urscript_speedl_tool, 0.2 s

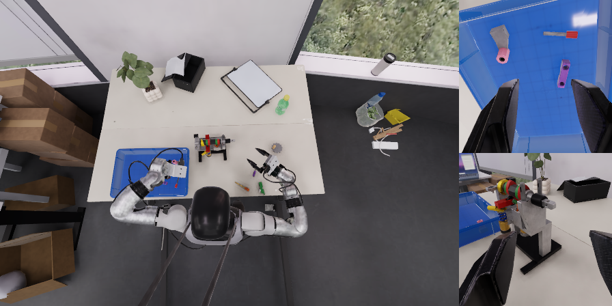R 118 859 261, -78 6 62, 62 1 78, 59. L -258 896 192, -6 99 9, -16 8 -98, 42. Camera 1053, 1 95 30, 100 -1 0

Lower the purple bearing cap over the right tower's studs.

speedl(in_tool([0.000, 0.000, 0.000, 0.00, 0.00, 0.00]), a=5) # right
rq_move(72) # right
speedl(in_tool([-0.058, 0.115, 0.207, -0.01, -0.37, 0.17]), a=5) # left
rq_move(124) # left
